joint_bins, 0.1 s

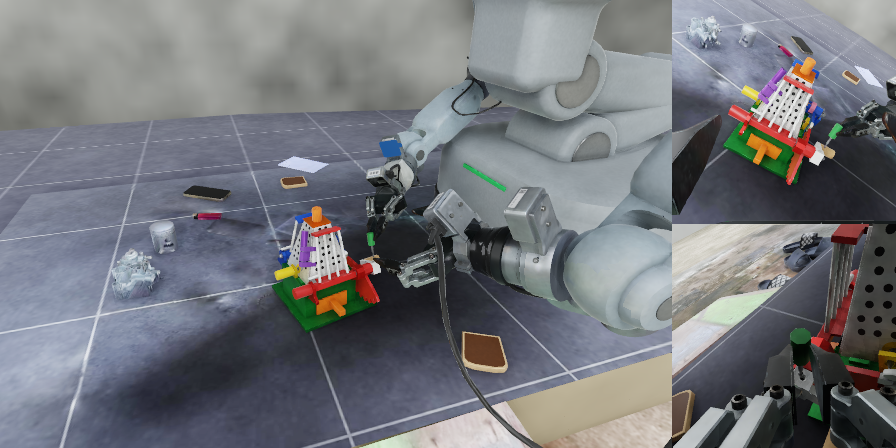R joints 94 -86 -164 85 1 4 -33, 334 58 147, 61 72 -34, 67 -69 -27, 12. L joints 24 -20 62 -72 -85 -25 59, 392 263 275, 37 -89 -27, -79 -45 41, 101. Camera 642 747 584, -28 -83 -48, -95 31 0

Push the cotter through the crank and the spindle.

131 128 129 122 134 131 121 0 128 128 128 128 128 128 128 254
